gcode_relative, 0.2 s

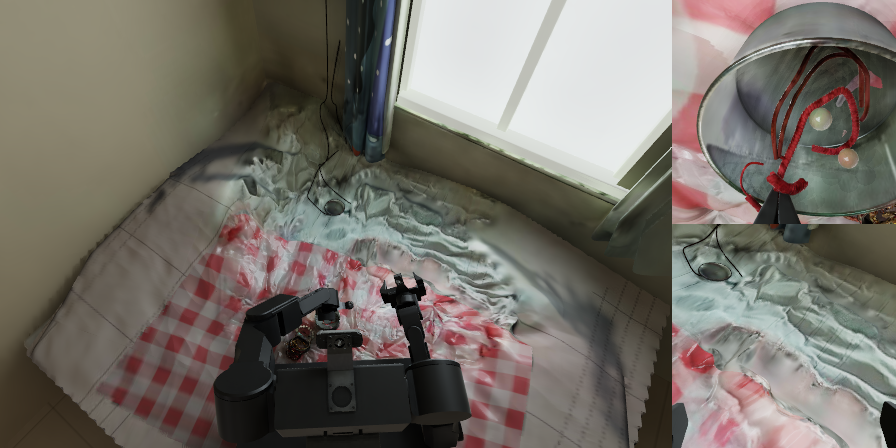R 444 -223 301, 93 2 -37, 13 -95 27, 99. L 426 59 67, 10 24 -97, -99 -7 -12, 0. Camera -163 13 1569, 56 -2 -83, -4 -100 -1

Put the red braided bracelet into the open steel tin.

T2 G91 G1 X0.3 Y-0.4 Z-9.6 A0.6 B-0.1 C0.0 S0.0
